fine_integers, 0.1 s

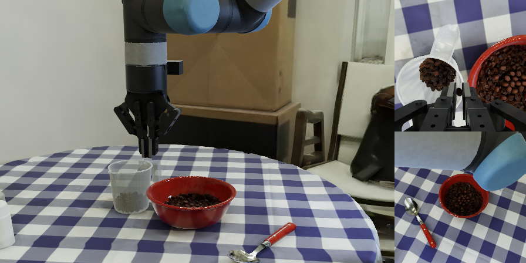R 669 -195 125, 0 0 -100, -99 -11 0, 7. Camera 272 524 351, 37 -90 -23, -92 -38 0
66933,-19452,12458,23382,-20943,-17,669

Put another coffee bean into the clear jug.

70108,-18655,12433,23380,-20939,19,0
